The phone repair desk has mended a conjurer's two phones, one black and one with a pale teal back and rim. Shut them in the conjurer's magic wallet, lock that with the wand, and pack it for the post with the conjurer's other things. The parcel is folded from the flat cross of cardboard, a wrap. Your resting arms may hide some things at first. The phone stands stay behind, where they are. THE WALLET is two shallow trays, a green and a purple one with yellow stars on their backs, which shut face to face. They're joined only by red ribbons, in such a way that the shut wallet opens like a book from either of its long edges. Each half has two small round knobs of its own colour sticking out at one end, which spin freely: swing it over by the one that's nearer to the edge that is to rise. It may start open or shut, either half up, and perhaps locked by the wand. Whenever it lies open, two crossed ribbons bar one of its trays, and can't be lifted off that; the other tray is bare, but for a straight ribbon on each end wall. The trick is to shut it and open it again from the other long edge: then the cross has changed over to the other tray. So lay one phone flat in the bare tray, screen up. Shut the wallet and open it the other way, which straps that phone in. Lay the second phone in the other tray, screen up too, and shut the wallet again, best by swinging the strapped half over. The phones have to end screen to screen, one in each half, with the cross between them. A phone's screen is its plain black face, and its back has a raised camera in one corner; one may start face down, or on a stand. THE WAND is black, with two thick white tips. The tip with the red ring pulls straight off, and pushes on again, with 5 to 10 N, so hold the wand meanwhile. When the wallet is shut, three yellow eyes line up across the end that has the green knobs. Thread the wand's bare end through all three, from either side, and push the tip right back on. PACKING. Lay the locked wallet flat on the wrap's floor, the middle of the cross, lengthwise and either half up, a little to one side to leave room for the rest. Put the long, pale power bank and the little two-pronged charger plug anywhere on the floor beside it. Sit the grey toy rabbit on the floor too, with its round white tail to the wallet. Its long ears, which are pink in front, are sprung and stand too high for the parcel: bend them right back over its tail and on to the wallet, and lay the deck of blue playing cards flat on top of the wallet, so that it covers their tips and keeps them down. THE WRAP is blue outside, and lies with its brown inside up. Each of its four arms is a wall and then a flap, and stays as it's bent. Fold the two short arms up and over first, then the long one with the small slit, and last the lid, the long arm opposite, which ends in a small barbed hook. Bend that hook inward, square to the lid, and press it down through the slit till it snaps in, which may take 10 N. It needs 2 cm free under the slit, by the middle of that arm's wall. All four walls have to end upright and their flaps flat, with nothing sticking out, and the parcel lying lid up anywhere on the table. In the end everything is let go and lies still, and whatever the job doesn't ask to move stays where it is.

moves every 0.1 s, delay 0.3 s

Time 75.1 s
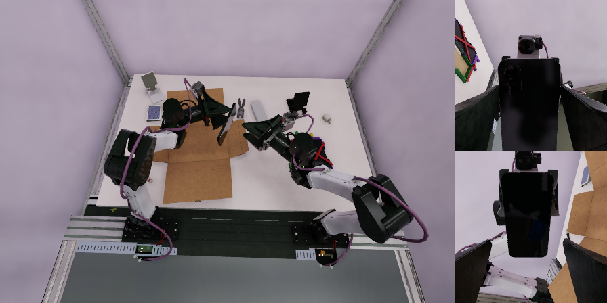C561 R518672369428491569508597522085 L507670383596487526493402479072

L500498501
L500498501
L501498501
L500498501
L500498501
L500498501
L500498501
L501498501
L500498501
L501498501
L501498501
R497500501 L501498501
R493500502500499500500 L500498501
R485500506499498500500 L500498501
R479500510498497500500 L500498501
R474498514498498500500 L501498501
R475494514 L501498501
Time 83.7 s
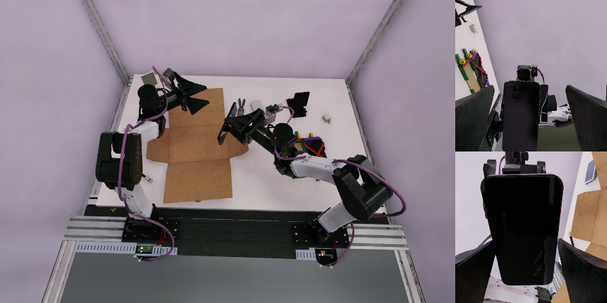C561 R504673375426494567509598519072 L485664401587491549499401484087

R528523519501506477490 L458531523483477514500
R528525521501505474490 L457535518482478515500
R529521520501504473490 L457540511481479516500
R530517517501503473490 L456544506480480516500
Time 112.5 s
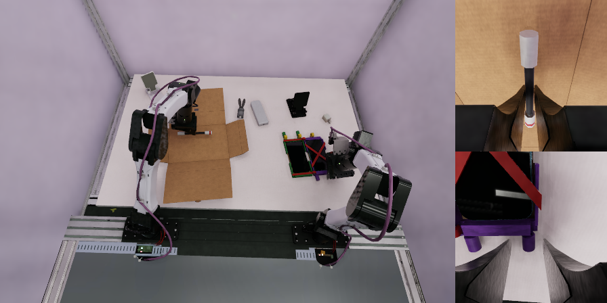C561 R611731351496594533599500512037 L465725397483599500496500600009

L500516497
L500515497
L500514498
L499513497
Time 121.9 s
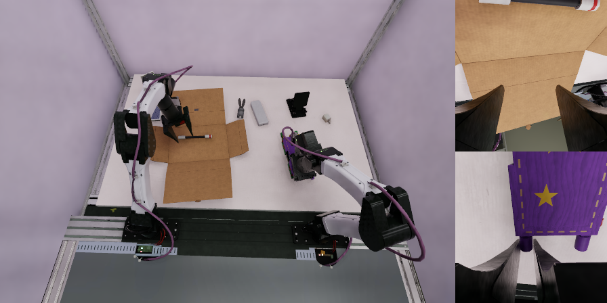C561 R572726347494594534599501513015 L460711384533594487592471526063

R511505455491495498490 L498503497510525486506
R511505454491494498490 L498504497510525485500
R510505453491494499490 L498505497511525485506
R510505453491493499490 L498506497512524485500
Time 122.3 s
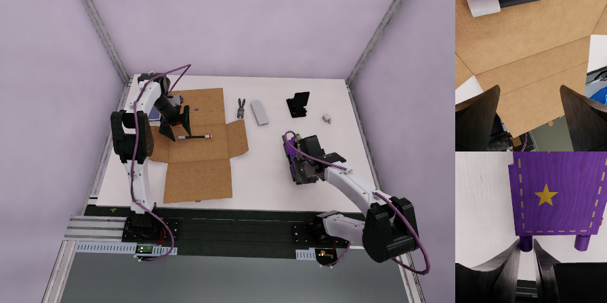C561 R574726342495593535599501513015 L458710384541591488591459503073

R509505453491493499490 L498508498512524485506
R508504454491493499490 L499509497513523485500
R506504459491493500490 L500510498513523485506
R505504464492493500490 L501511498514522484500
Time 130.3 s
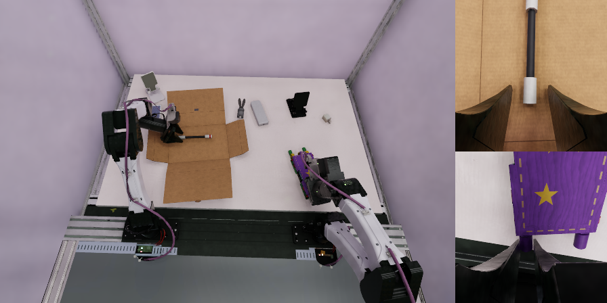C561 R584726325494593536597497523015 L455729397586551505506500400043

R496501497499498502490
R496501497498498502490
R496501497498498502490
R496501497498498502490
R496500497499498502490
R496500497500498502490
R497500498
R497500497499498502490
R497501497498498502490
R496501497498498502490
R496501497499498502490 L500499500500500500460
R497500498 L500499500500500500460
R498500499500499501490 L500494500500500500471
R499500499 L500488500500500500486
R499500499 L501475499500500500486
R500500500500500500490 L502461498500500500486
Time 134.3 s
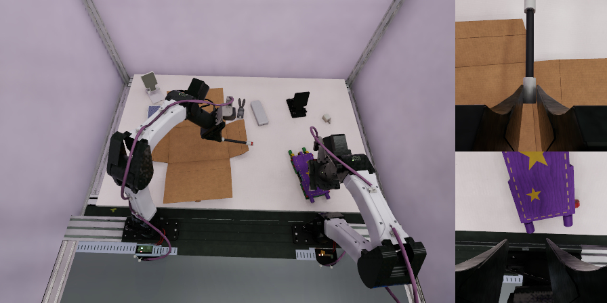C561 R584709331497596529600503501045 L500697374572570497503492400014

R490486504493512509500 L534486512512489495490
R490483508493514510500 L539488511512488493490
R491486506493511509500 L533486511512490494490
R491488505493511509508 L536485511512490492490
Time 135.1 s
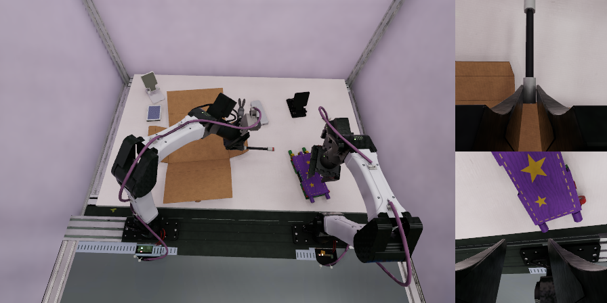C561 R582704338494598521597511477052 L521701367573568504510495401014

R492488507492512509505 L539500517509490489490
R492487511492514509500 L543508516508489489490
R492489507493511508500 L534505516507490491490
R492489507492513509500 L536503517508491490490
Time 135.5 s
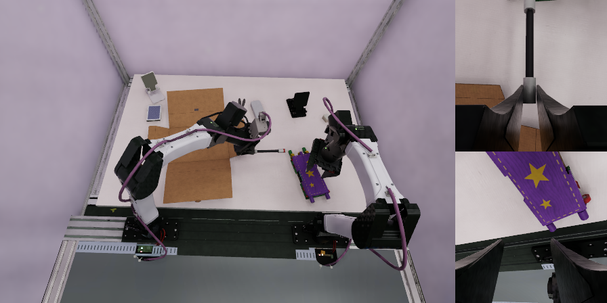C561 R582702342492598517593513465057 L531702364577563508514496401014

R493489509491514510500 L538501522509491489490
R494489512491515510500 L539502524509491489490
R494490517490518510508 L542502524508492491490
R494490518489520511508 L547495524509493491490
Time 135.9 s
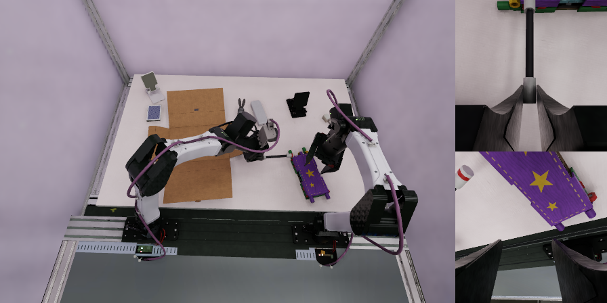C561 R582701347491599514587515454059 L540710362579560510517493402014

R495490522487523512509 L546480528510493490490
R497491524487525512500 L539475529510493492490
R498493524486525512500 L526474526510493493490
R498494523486525512500 L517474524510493493490
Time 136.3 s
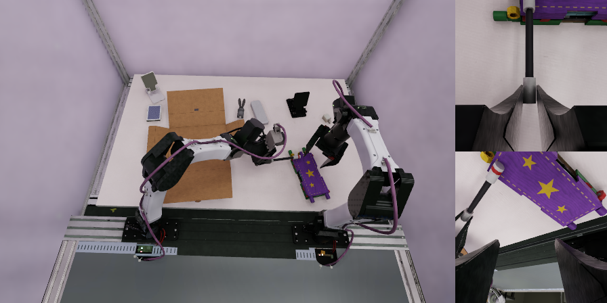C561 R583700354487599509577515439067 L549718363581558510519492402015

R499496523485525512500 L512475521509494494490
R500498522485526512500 L511475520509494494490
R501499520485524512500 L512475520509494494490
R500499516486522511500 L512475520509494494490
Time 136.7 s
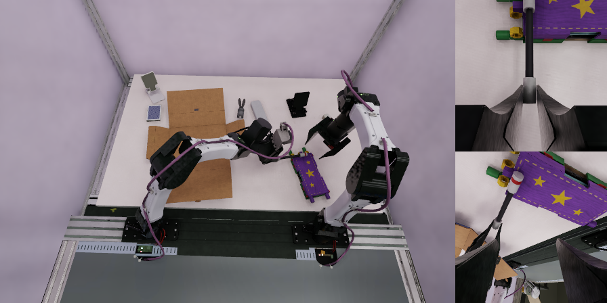C561 R585700365483598503560513421069 L555718365581557512520493402015

R499497512488519510500 L512475519509495494490
R496497507490515509500 L512475519509495494490
R495497503491512509500 L512475519509495494490
R495497501492510508500 L512475519509495494490
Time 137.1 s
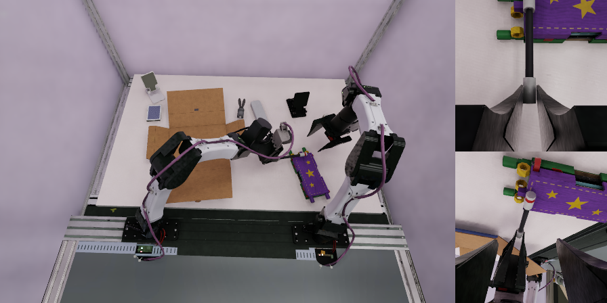C561 R588703374477597498540507409069 L555718365581557513520493402015

R495498500493508508500 L512475519509495494490
R495497500493507507500 L512475519509495494490
R494498499494506507500 L511477518508495494490
R494499499495505507500 L509482514506497495490
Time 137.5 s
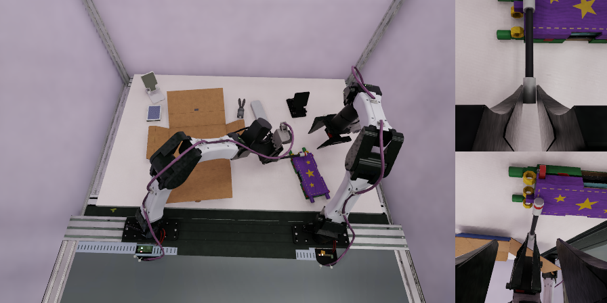C561 R589705377475597496531504405069 L555718365581557513520493402015

R494498497495504507500 L505489508504498497490
R494497496496503506500 L502494505502499498490
R493496495496503506500 L501496503
R493495495496502506500 L502496503
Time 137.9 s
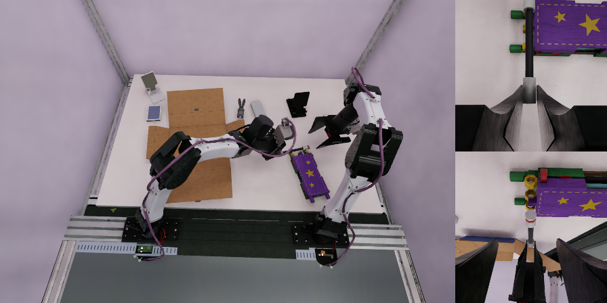C561 R590706378473596495526502404069 L557713369583553518523498403015

R493495495496502506500 L501496503
R492495494496502506500 L501496503
R493495494496502506500 L501496503
R493495494496502506500 L501496503
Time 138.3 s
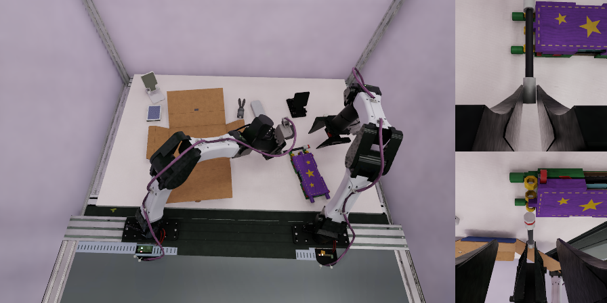C561 R590707378473596494525501403069 L557713369583553519523498403015

R493495494496502506500 L501496503
R493495495496502506500 L501496503
R493495494496502506500 L501497503
R493496495497501505500 L501497502
R494496495497501504500 L500498501
R495496495497501504500
R495496495497501504500
R495496495497501504500
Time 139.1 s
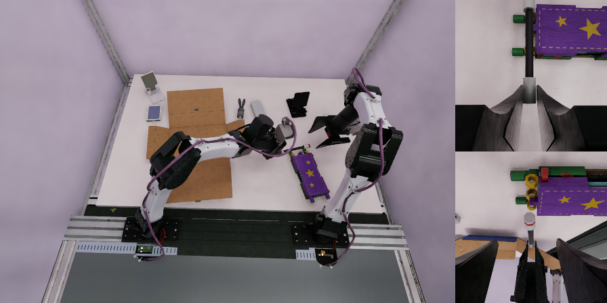C561 R590706378471596495525502403069 L558713369583552519524499403015

R495496495497501504500
R495496495497501504500
R495497495497501504500
R496498496497501503500
R498499498
hold
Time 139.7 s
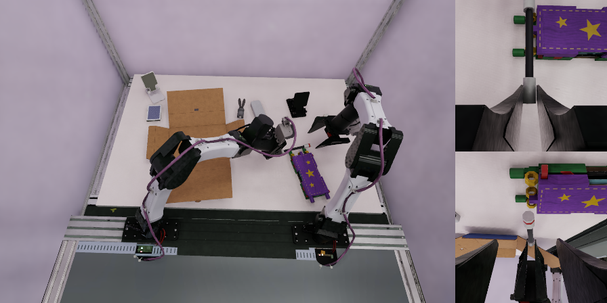C561 R589706378470595494524502403069 L558712370583551520524499403015

hold
hold
hold
hold
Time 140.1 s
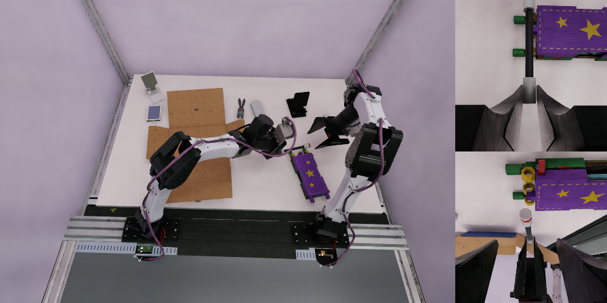C561 R588706377468594492524500403069 L558712370584551520524499403015

hold
hold
hold
hold
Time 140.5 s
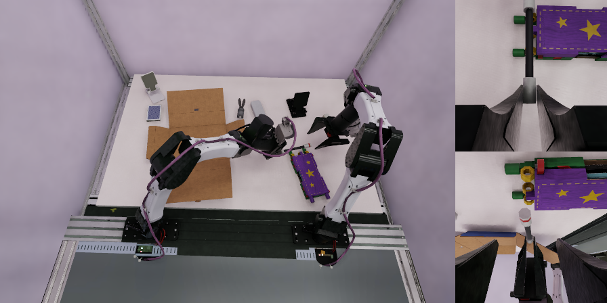C561 R588706377468594492523500403069 L558712370584551520524499403015

hold
R498503500500499500496
R496506500500498499500
R495512500500498499468
R494517500500497499470
R496518500500498499478
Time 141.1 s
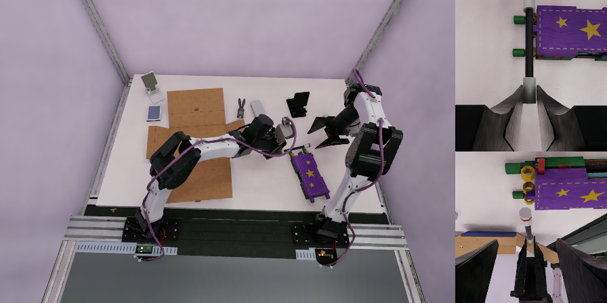C561 R588706377468594492523500403069 L558712370584551520524499403015

R495520499
R496519500
R496519499
R496516499
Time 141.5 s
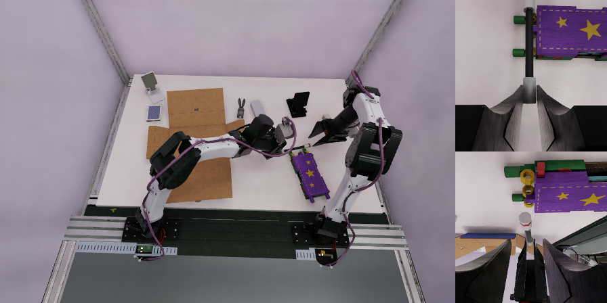C561 R588708377468594492524499403037 L558712370584551520524499403015

R496515498
R496515499
R496516498
R496515498
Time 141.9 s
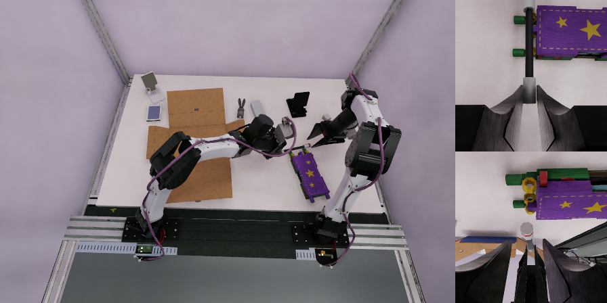C561 R588711377468594492524500403037 L558712370584551520524499403015

R496515498
R496512498
R496510498
R496509497
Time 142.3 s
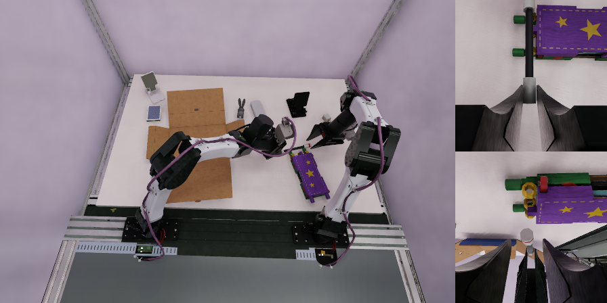C561 R588713377468594492524500403037 L558713369583551520524499403015

R496508497
R496508496
R496508496
R496508496
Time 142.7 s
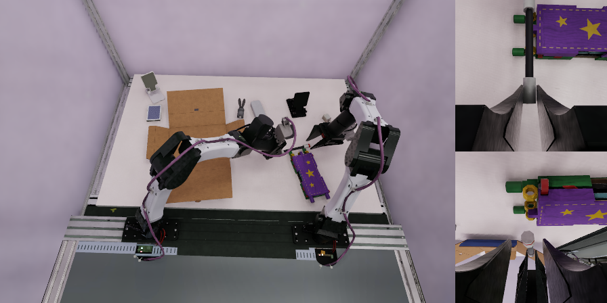C561 R588714377468594492524500403037 L558713369583552520524499403015

R496508496
R496508496
R497506497
R499503499
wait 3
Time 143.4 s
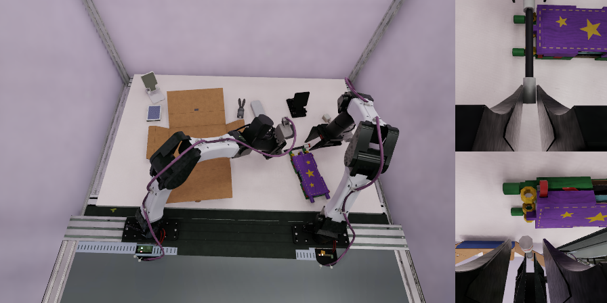C561 R587715377468594491525499403037 L558712369583551520524499403015

hold
hold
hold
R501501500500499500464
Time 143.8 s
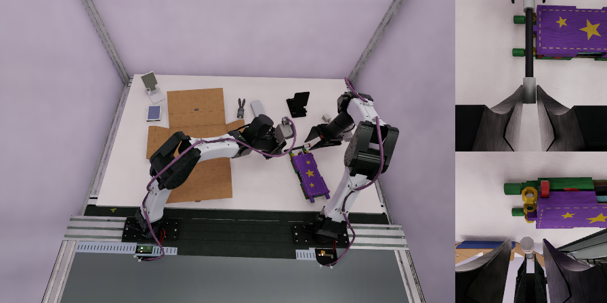C561 R587716377468594492525500403037 L558712369583551520524499403015

R501500500500499500464
R500500500500499500477
R500500500500499500487
R500500500500499500487
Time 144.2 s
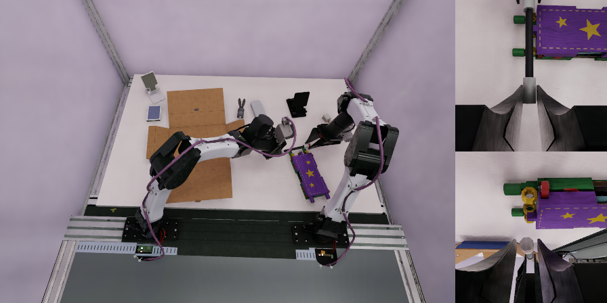C561 R587716377468594491525500403019 L558712369583551520524499403015

R500500500500499500486
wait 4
R503500501501500499490 L499501501
R505501502 L497502501500499501490
R509501504502501498490 L495505501499499502490
R512502505502501497490 L492508500498499503490
R515502507503501495490 L489511499497498504490
R517503508504501494490 L486514499496498506490
R521502510505501493490 L484516498496498507490
R524502512506501492490 L482518498495498508490
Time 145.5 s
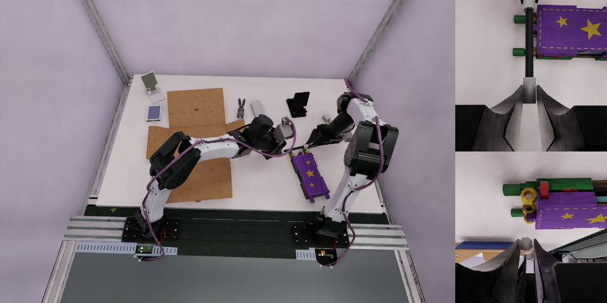C561 R587716377468594491525499403015 L558713369583551520524499403015

R528503513506501491490 L479521498494497509490
R530503515507502490490 L478523497493497510490
R529501516507502491490 L477523498493497510490
R523498515507501493490 L479519499495497509490
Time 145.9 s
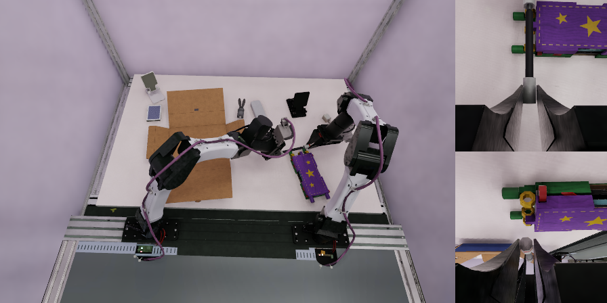C561 R587717377469595490525499403015 L557713369583552520524499403015

R517496513505500496490 L481512500497498506490
R514495510504500499490 L482506500498498503490
R510494506502500502490 L483496500501499499490
R506492502500499505490 L486489501503500496490
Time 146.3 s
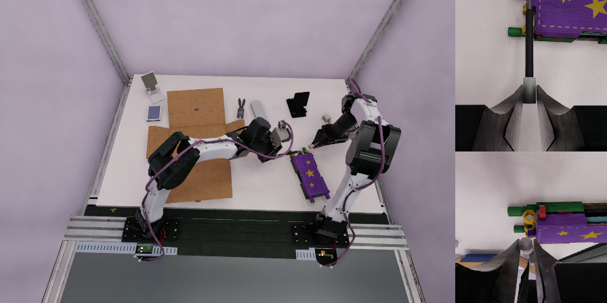C561 R594719379477597494524500403015 L552718367579558518525496403015

R504491500499499507490 L489484503505501494490
R502490499497499509490 L492482504506502492490
R504493498498500508490 L491489503506502493490
R506496499499501507490 L488497502505502494490
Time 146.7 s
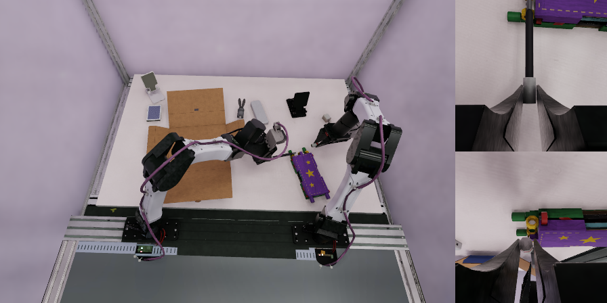C561 R597719380477597494525500403015 L548718366578559518526495404015

R509499500500502506490 L486505501504502496490
R512501502501502505490 L485509501503502497490
R514503503502502504490 L485510501503502497490
R515503504502502503490 L486509500504502497490
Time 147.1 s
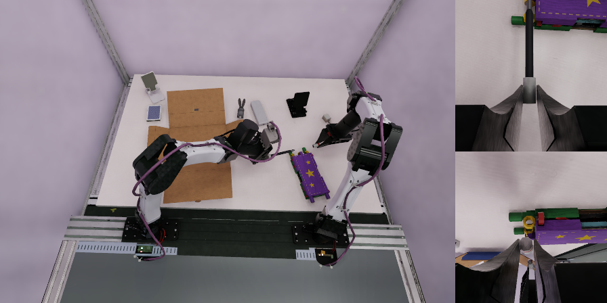C561 R598719379472595490526498403015 L544714365582553521526497404015

R513504506503501502490 L488508501504502498490
R511506507504501502490 L491507502503502498490
R508509508504501501490 L495508503502502499490
R506511508504501501490 L497511504501502500490
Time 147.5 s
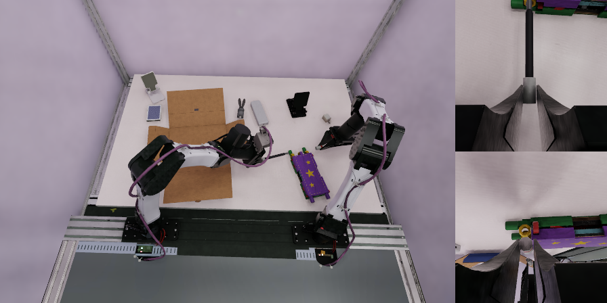C561 R602722378469594489524496403015 L539719364583552521526497404015

R503513506504501501490 L499514504500502502490
R501516504503501502490 L500518503500502503490
R500512501 L499518503499502503490
R499510502 L500521502499502503490
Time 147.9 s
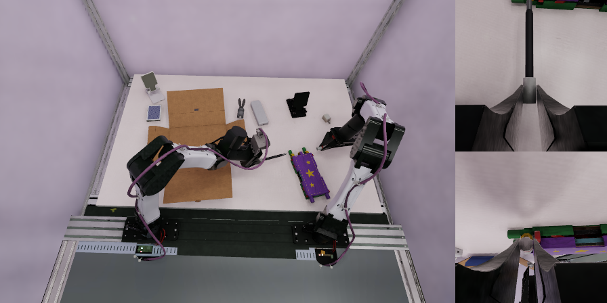C561 R604725380469595490524498403015 L537720363584550522526498404015

R498508503 L501522502498502504490
R498506503 L501521502499502504490
R497505502 L502521502498503504490
R497505501 L504519502499503503490
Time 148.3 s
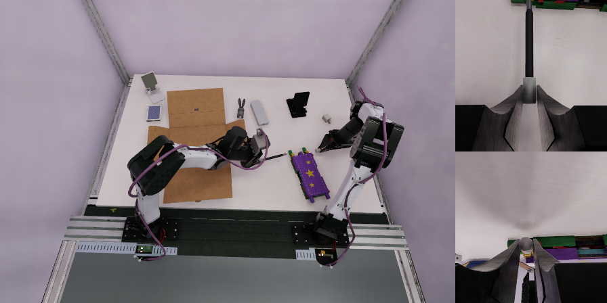C561 R604730380470595490524498403015 L538720364584550522526498403015

R496503500 L506517503499503503490
R495502501 L508515504500503502490
R495500501 L510511505500503501490
R494499501 L512508506501503501490
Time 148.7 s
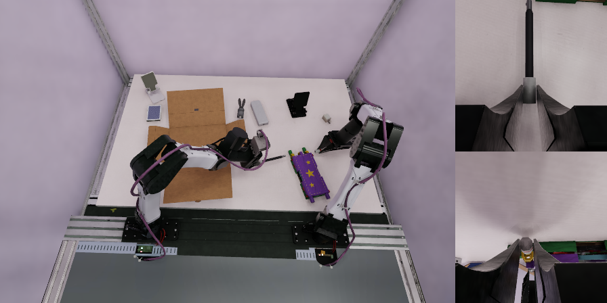C561 R604731379470595491524498403015 L537723363583552521526497403015

R493498501 L513506506501503500490
R493497502 L512505505501503500490
R494495503 L509507505501503501490
R495495503502501502490 L508507504501503501490
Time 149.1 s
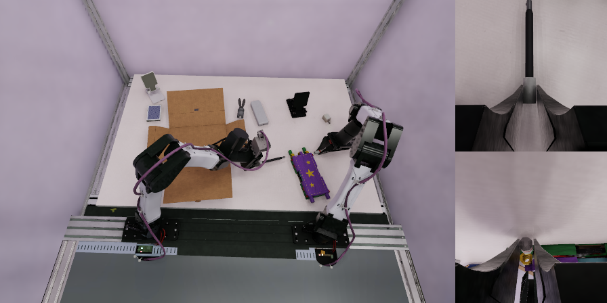C561 R604733379470595491524498403015 L538725364582553520526497403015

R496495503502502502490 L507507504501503501490
R496495503502502502490 L507508503
R496495503502502502490 L507508503
R496495503502502502490 L507508503
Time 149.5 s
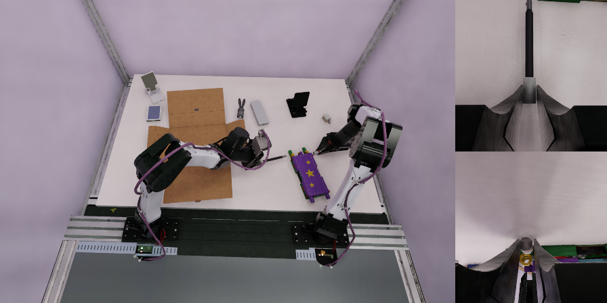C561 R603733379469595490525498403015 L539725364583553520526497403015

R496494502501502502490 L507508503
R497495502 L507508503
R498495502 L505507502
R498495501 L503504500
R499495501
R499495501 L502499500
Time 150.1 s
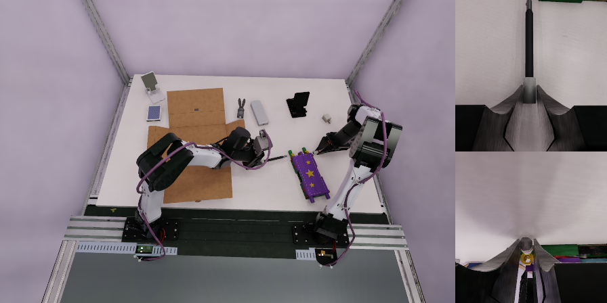C561 R602733379468594491524499403015 L540726365583553520525498403015

R499495501 L501499500
R499495501
R499495501
R499495501
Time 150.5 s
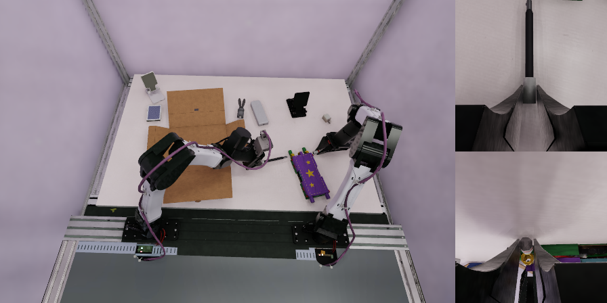C561 R602733379468594491524499403015 L540727365583553519524498403015

R499496501
R500496501
R500496500
R500496500
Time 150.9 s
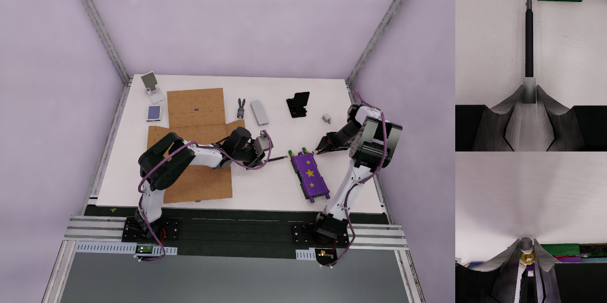C561 R602733379468594491523499403015 L540727365583553519523498403015

R500496500
R500496500
R500496500
R500496500
R500496500
R500497501
R501497501
R501498501
hold
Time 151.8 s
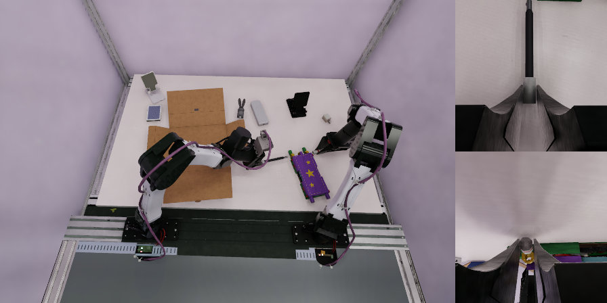C561 R602732379467594491523499403015 L540727365583553519523498403015

R501499501
R500498501 L501500500
R499497501501499500490 L502500501
R496496500502498499490 L504499501
R494495499 L506499502
R494495499 L506500501
R495497498 L504501500500500500490
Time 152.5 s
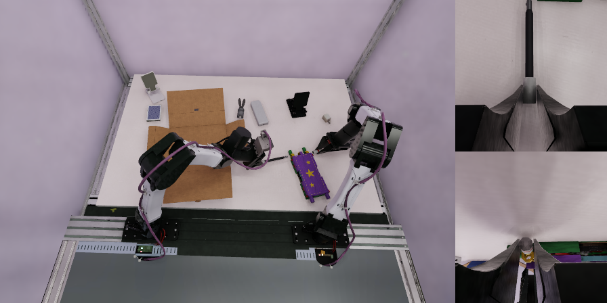C561 R602732379467594491523499403015 L541727365583553519523498403015

R498500498 L501503499
R499503498 L499503499
R499503498 L499502499
R499503498
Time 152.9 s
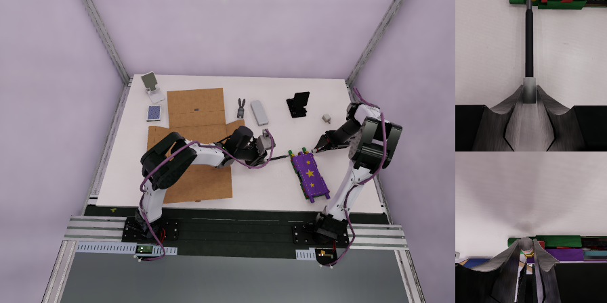C561 R600730379468595493525501403015 L543726366583552519523499403015

R499503498
R499503498
R499503498
R500502499
hold
R501501502
R501501502
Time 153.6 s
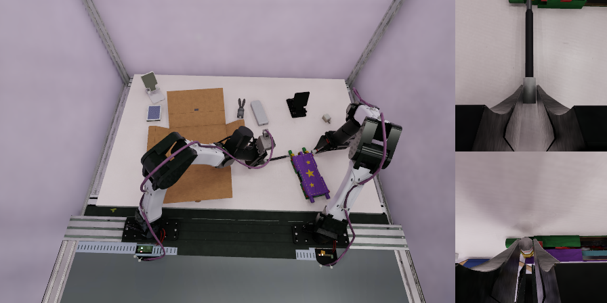C561 R600730379468594492525500403015 L543726366583552518523499403015

R501501502
R501501502
R501501502
R501501502
R501501502
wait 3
R500500500500499500490 L500501500
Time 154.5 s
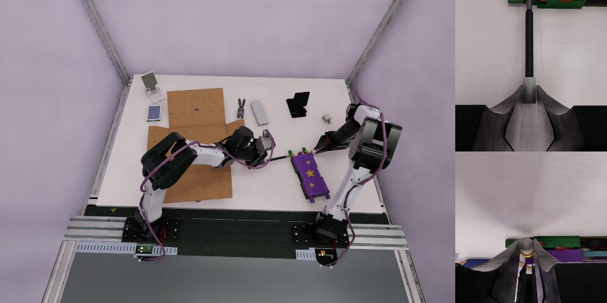C561 R600730379468594492525500403015 L543726366583552518522499403015

R499500499 L501501500
R496500499 L503501500
R494500498500497500490 L505501501
R493500498500497500490 L507501502500501499490
R492500497499497500490 L510500504
R494499497 L512496506
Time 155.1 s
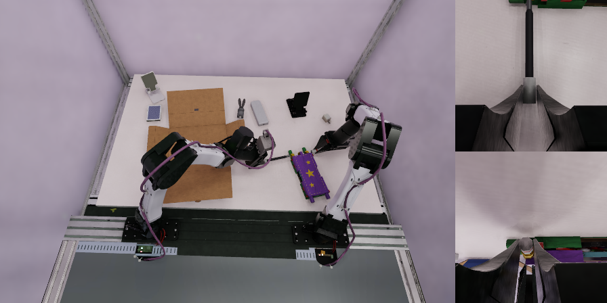C561 R599730379468595492525501403015 L543727366583552519523499403015

R496499497 L516491508502501497490
R498499497 L519487509502502496490
R499499498 L518488508502502496490
R500499498 L515490507502501497490
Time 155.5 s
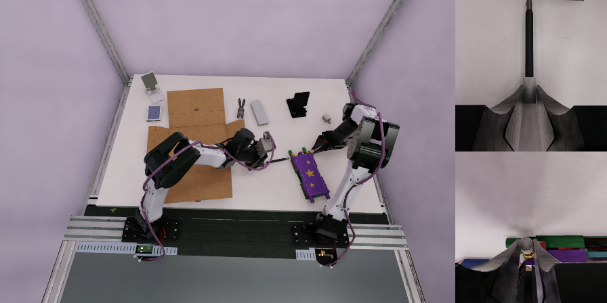C561 R597731379468594491527500404015 L543730365582554518523498403015

R500499498 L515490506502502497490
R500499498 L517489506502502496490
R499499498 L518489506502502496490
R498498497 L518488506502502496490
